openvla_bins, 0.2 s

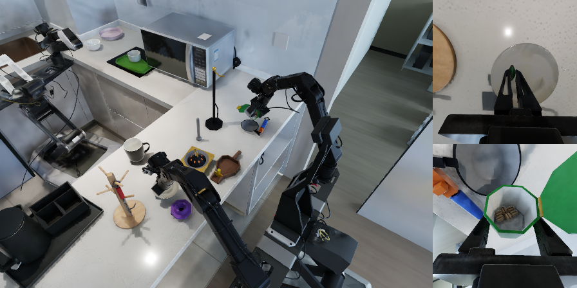R 216 -172 1419, -14 37 92, -62 -75 21, 63. L -246 194 1154, -38 42 83, 59 -58 56, 10. Camera 996, 1 -69 -73

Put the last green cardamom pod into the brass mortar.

127 131 131 144 141 120 55 137 117 114 130 129 130 17
